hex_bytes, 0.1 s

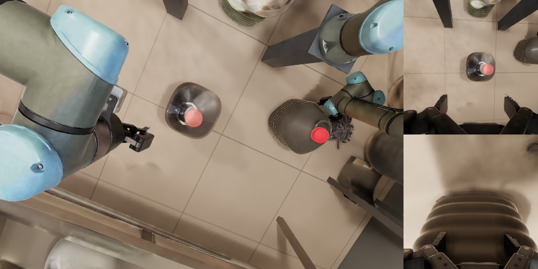R 743 1391 -193, -45 83 -32, 60 1 -80, 88. L -140 543 -96, 10 99 -5, 90 -12 -42, 87. Camera 1531, 4 97 -22, 100 -5 0

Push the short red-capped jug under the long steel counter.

7EC7FE804800800800000800800800800800800019
